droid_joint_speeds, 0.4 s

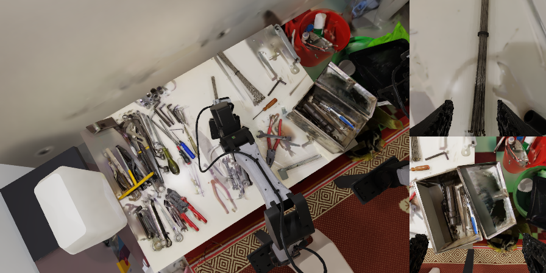R joints -13 77 98 -85 -6 -12, 274 -272 306, 44 1 -90, 0 -100 -1, 94. L joints -7 116 86 -31 6 13, 487 157 81, 46 -16 -88, -36 -93 -1, 44. Camera 316 335 1032, 16 -10 -98, -53 -85 0

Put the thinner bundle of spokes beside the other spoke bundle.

[0.00, 0.00, 0.00, 0.00, 0.00, 0.00, 0.00, 0.00, 0.00, 0.01, -0.01, 0.00, -0.01, 0.54]
